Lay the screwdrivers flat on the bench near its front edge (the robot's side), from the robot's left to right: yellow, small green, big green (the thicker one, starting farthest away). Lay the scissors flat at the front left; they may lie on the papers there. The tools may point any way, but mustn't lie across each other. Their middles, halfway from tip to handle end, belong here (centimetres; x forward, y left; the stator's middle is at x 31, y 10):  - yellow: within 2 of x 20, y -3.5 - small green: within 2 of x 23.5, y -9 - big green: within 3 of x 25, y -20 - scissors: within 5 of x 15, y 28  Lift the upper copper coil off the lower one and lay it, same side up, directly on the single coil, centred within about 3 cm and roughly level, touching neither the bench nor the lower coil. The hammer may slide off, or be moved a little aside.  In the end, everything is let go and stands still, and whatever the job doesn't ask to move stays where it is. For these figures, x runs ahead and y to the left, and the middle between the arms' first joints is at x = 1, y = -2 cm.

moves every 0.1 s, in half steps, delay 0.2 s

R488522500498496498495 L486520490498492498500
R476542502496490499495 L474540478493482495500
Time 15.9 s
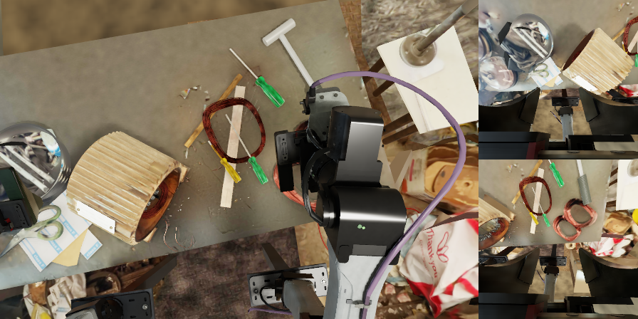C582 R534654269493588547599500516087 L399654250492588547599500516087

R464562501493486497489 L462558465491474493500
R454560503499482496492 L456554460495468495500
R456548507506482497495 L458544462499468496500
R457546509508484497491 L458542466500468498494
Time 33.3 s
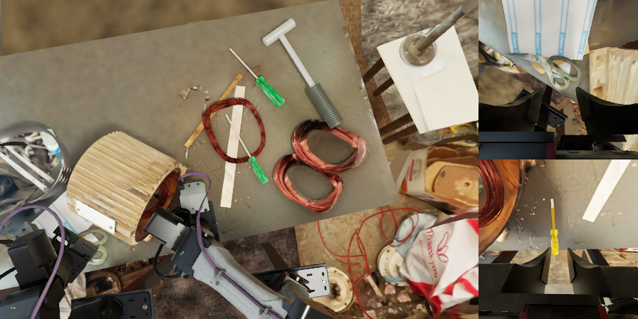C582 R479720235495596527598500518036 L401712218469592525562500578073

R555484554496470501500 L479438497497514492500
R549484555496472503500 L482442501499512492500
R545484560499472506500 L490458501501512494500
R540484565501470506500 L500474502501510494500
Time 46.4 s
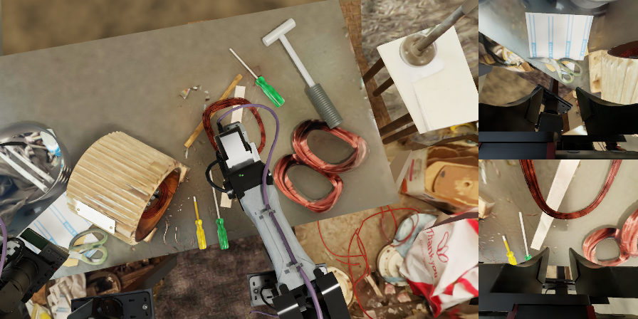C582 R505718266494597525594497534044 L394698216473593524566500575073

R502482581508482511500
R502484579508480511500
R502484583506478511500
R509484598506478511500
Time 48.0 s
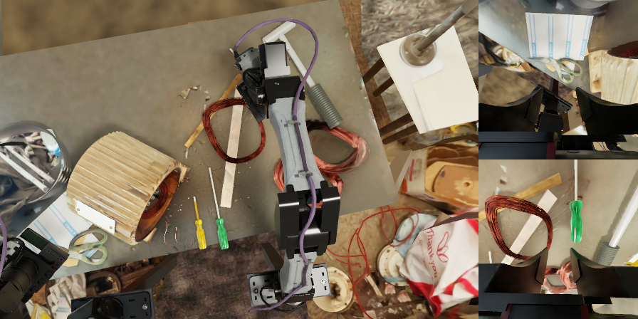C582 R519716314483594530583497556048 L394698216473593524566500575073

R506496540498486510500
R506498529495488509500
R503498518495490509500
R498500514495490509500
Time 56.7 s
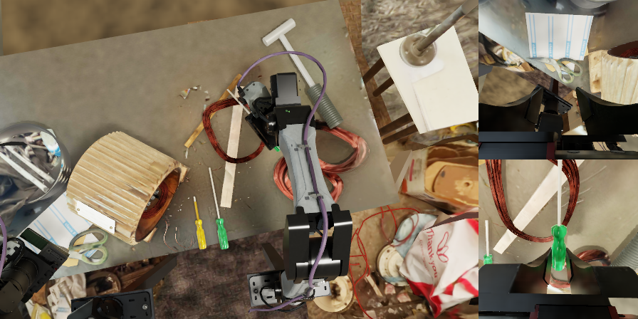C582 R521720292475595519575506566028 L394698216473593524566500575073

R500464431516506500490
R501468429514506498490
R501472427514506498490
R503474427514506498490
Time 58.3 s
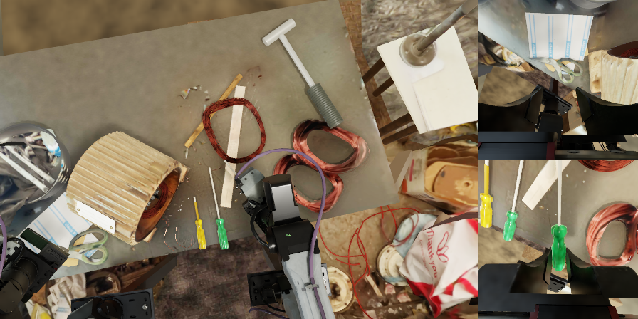C582 R519718244475593526577503564028 L394698216473593524566500575073

R505518517514504498490
R504518516512504498490
R504516516510504499490
R504514514508504497490
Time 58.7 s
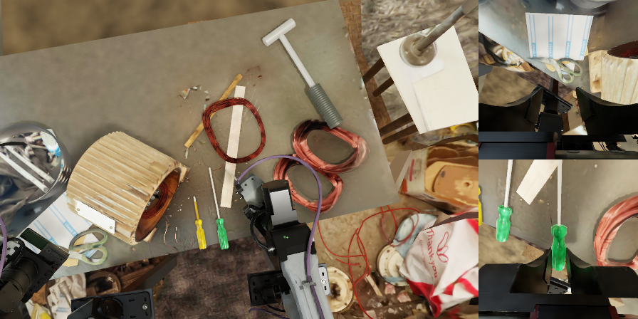C582 R520725241475594524577504564028 L394698216473593524566500575073

R506514511508504497490
R506510511508504497490
R505510509508504497490
R505504509508504497490
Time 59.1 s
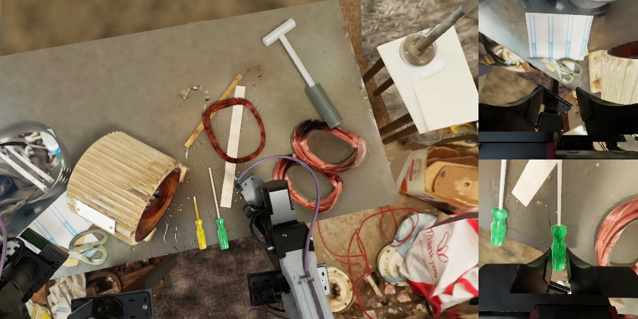C582 R519728241475594524577504564028 L394698216473593524566500575073

R505502509508504497490
R505500509506504497490
R505500507506504497490
R507500505506504497490
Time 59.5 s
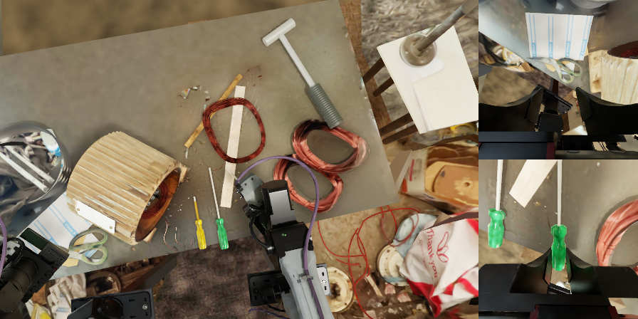C582 R519729242475594525577503564028 L394698216473593524566500575073

R507498505506504497490
R505496505506502497519
R503494506506502499519
R501494506506502499518
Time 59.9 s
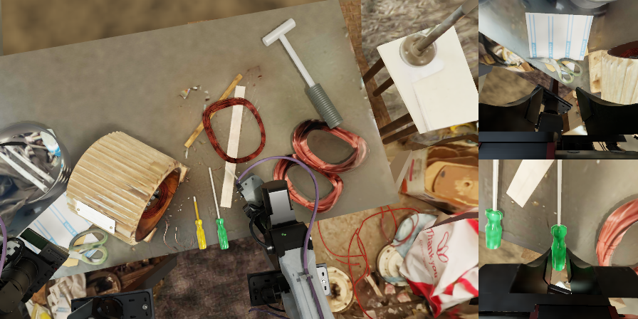C582 R520729242476594525578502563028 L394698216473593524566500575073

hold
hold
R501502496
hold
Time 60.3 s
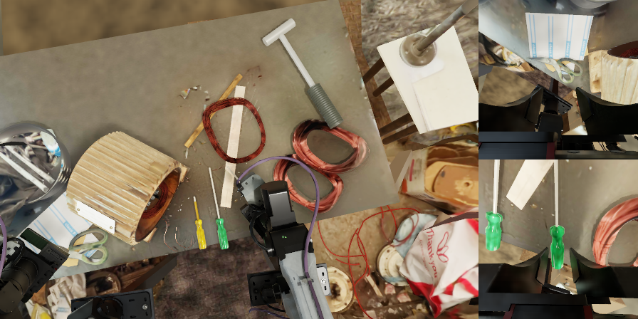C582 R520728243477593529578500562046 L394698216473593524566500575073

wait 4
R500476498
R500452498
R512426510498496498500
R524404525496492499500
R542424540493484495500
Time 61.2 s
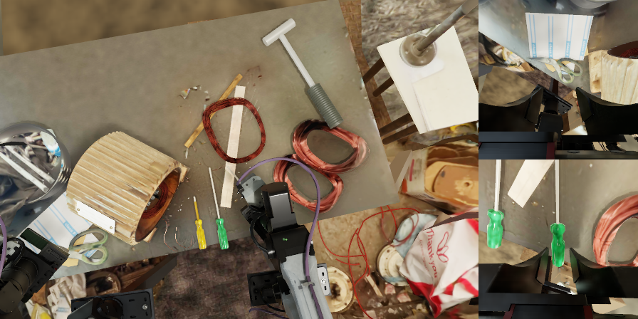C582 R520727242477593528578500562046 L394698216473593524566500575073

R559458540487474492500
R557488532481466493500
R556494536481462493507
R554488549487460496507
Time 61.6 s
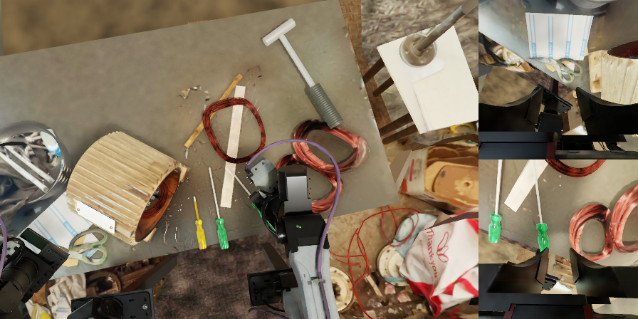C582 R528715251481594529577496564046 L394698216473593524566500575073

R552486553490460498500
R555488554490462498500
R556490552490462498500
R554492550488464498500
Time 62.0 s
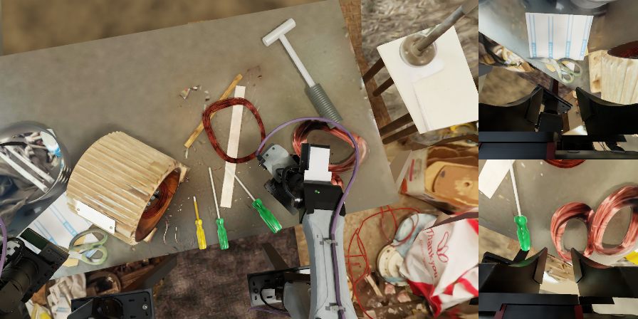C582 R538715259483596520568496573053 L394698216473593524566500575073

R549492541488466498505
R541494532488470500505
R536496521488474500500
R530498514488480500500
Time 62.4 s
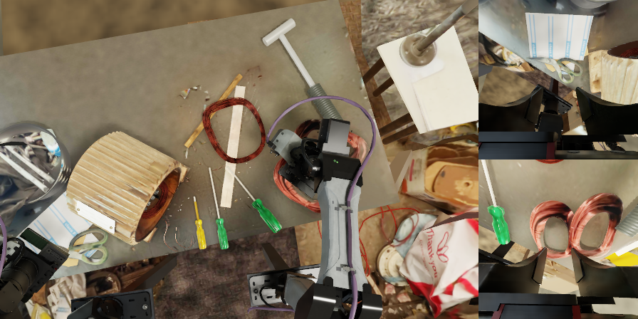C582 R547714269484597516557496582056 L394698216473593524566500575073

R526500508488482500500
R521500503488486500500
R520500501488488500500
R520500501488490500500
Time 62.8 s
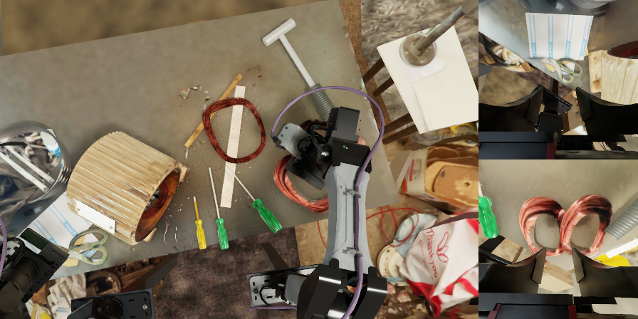C582 R550713273484598513551496586057 L394698216473593524566500575073

R523502503490490500500
R523502503490492500500
R520502501490492500500
R516502498488494502500
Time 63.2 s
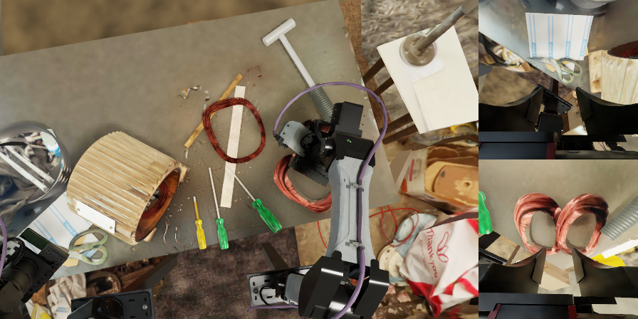C582 R552713275485598512547497588057 L394698216473593524566500575073

R511502494490494501500
R509504491490496501500
R508504489490496501500
R508504489490498501500
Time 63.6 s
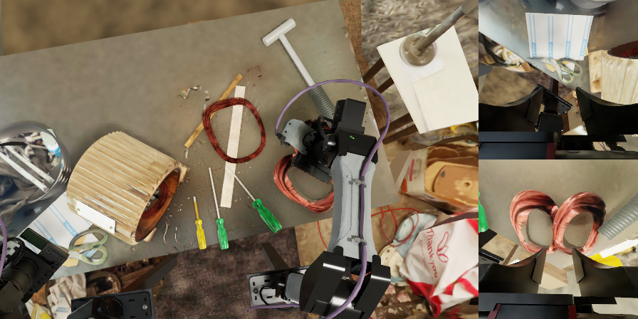C582 R554713276485598511545497589057 L394698216473593524566500575073

R506504489490498503500
R507502493490498503500
R503502495494498501500
hold
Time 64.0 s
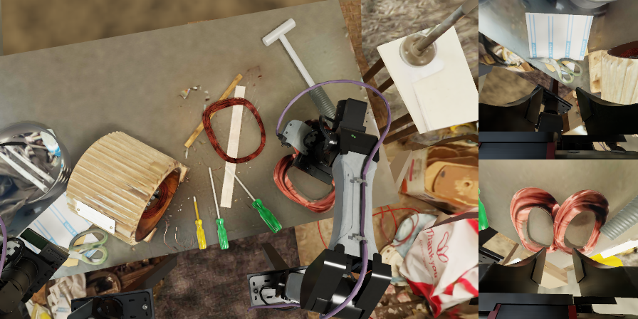C582 R555713275485599509545499589057 L394698216473593524566500575073

R497500496
hold
hold
hold
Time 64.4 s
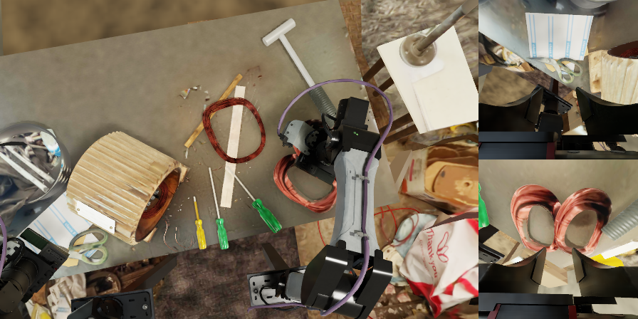C582 R555713275485599507544501590057 L394698216473593524566500575073

hold
R505516503500498500500
R511532506500494500500
R513548508500494500500
R516560510
R511562506
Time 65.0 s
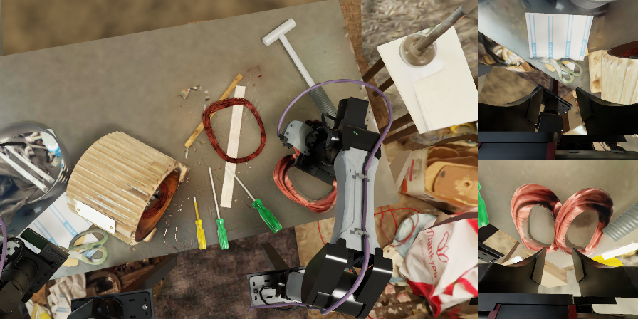C582 R555715275484599505543502590057 L394698216473593524566500575073

R509558507
R505544509
R505534509506498499500
R505524507
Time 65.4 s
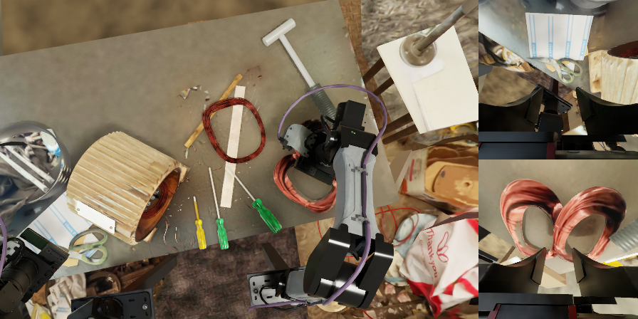C582 R556721275484599503541504591057 L394698216473593524566500575073

R505520505
R505518503
R504518501
R504518499
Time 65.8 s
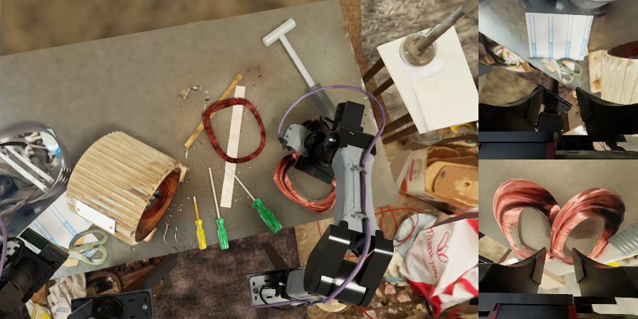C582 R557723276484599505540502591057 L394698216473593524566500575073

R504518499
R502514500502502500460
R500508502502502500460
R500502502502500500460
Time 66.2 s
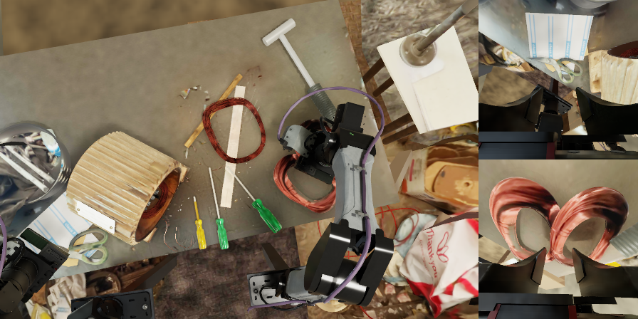C582 R557725276484599505540502591050 L394698216473593524566500575073

R501500504502500500475
R500500502502500500475
R500500502500500500475
R500494490
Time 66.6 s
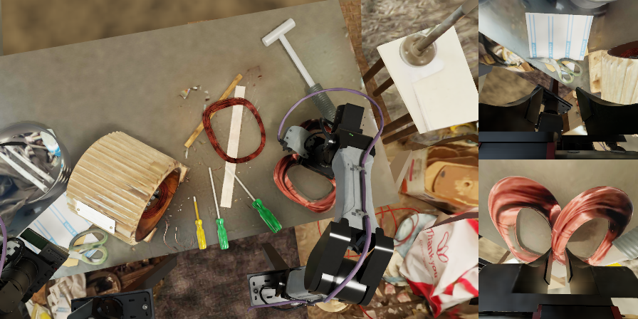C582 R557726275484599505541502591026 L394698216473593524566500575073

R501486478
R498482462
R501476451
R496454448
R490434445494500501490
R485414454494502501490
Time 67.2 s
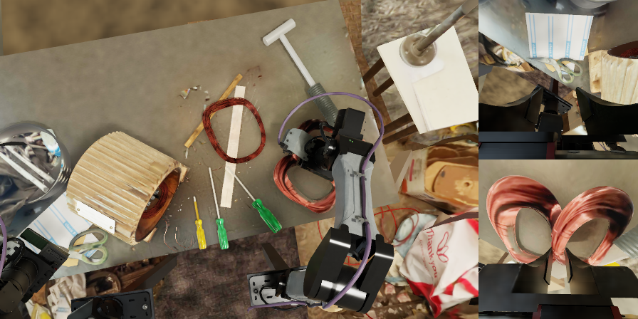C582 R557726274484598509540498591026 L394698216473593524566500575073

R483400470
R487414484
R491430497
R496446501
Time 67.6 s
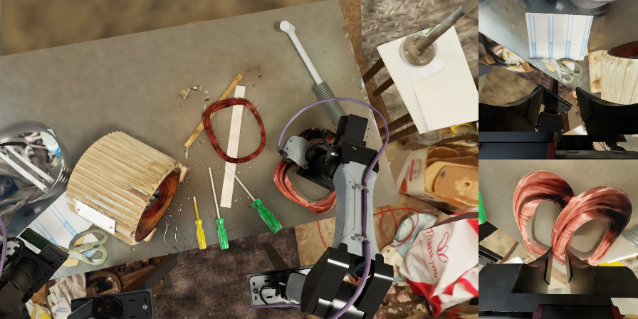C582 R556720268483598504541503591026 L394698216473593524566500575073

R496452503
R497452505506502497490
R497454507506502497490
R497458509508500497490
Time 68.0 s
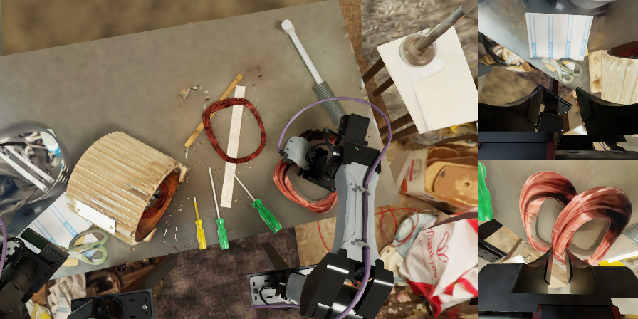C582 R555717267482598503541505591026 L394698216473593524566500575073

R497472505
R498488498
hold
R502504500
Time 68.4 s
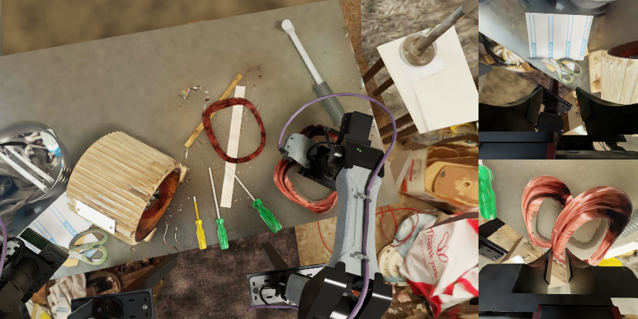C582 R555712268484598507541501591026 L394698216473593524566500575073

R501504504
R501504504
R501504504
R501504504
R501504504
R501504504
R501504504
R501504504
R477504511
R452504519502502498490
R428504529504502497490
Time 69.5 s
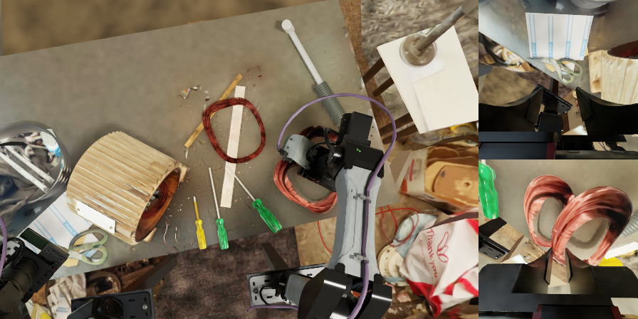C582 R555711267484599506541501591026 L394698216473593524566500575073

R420504532506506499490
R424506532506510499490
R428506533506512497490
R426506535506512497490
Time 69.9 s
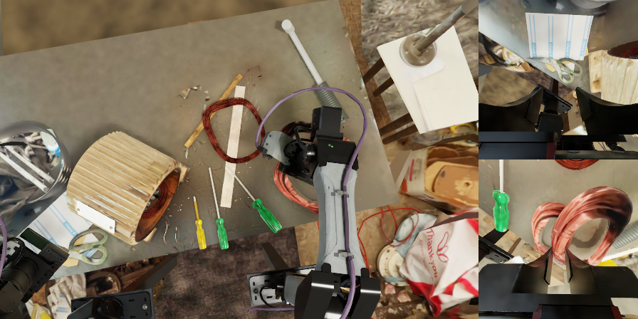C582 R543711270484599506538501593026 L394698216473593524566500575073

R425506540508512497490
R425506542508512497490
R423506542508514497490
R424506544508514497490
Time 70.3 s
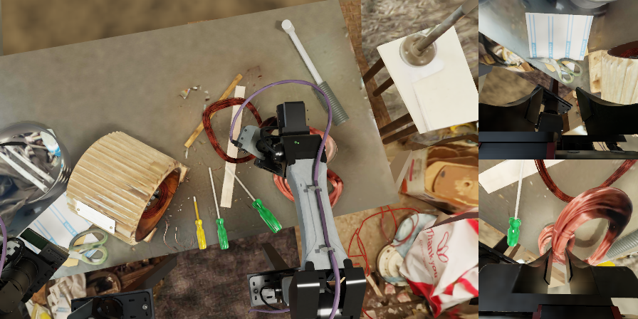C582 R529711274485599508539499592026 L394698216473593524566500575073

R424508544508512497490
R424508544508512497490
R425508542508512497490
R425506542508512497490
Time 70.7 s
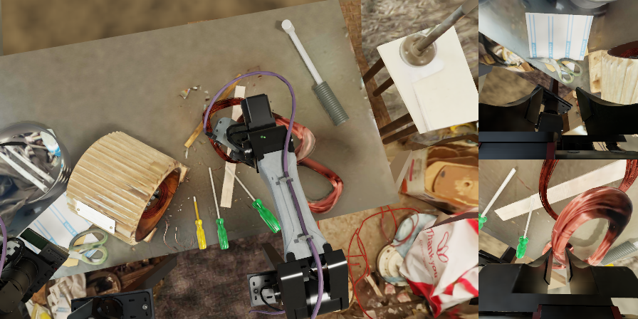C582 R515712279486599510540496591026 L394698216473593524566500575073

R423506542508512497490
R426508544508512497490
R431518539507510495490
R442526533505510495490
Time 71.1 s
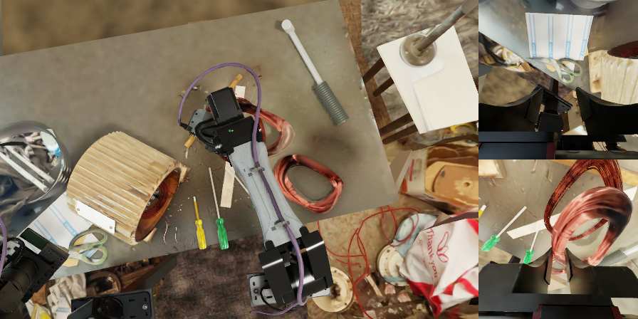C582 R503712283487598512542494591026 L394698216473593524566500575073

R465524525505510495490
R483534523505508495490
R495536521506508497490
R499540520506506497490
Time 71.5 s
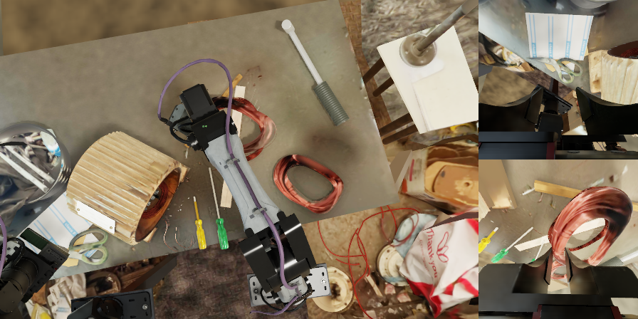C582 R491714287488598514543493590026 L394698216473593524566500575073

R500544516504504497490
R503546510
R507548503
R508550501499502494490
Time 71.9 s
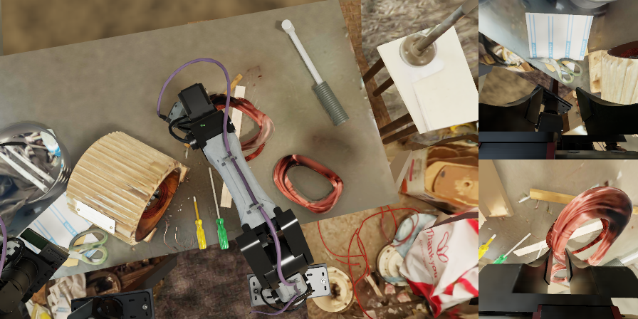C582 R490716289488598517545491589026 L394698216473593524566500575073

R508548501499502494490
R508544501499502494490
R508542501
R508536501
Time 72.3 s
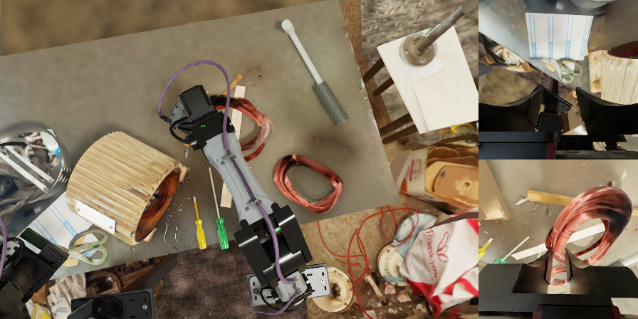C582 R490719289488598517546491588026 L394698216473593524566500575073

R508534499
R510532499
R510532497499500494490
R512532496499500494490
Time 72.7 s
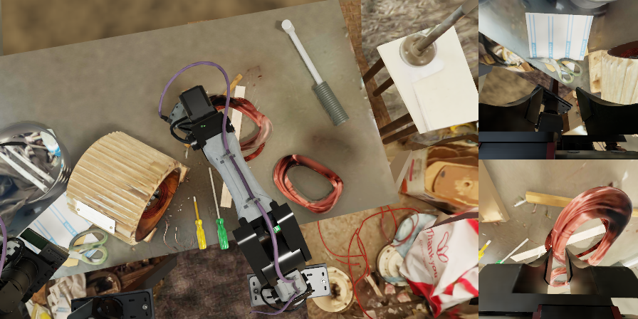C582 R490721290488598517546490588026 L394698216473593524566500575073

R510530497499500494490
R508524499499500494527
R504514501499500496527
R502506502500500498524
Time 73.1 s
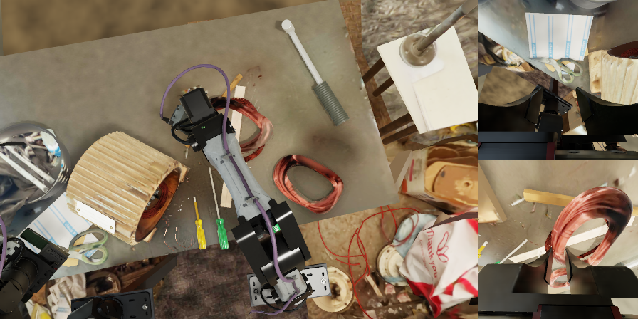C582 R491723289489598516546490588027 L394698216473593524566500575073

R501506496
R501506492
R501506492
R501504492
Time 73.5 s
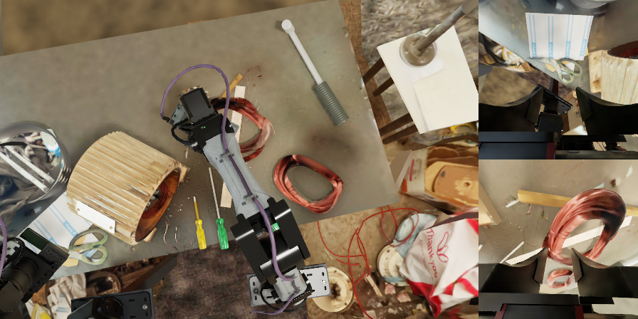C582 R491724290491598519546488588052 L394698216473593524566500575073

R501502492
R501500494
R501500496
hold
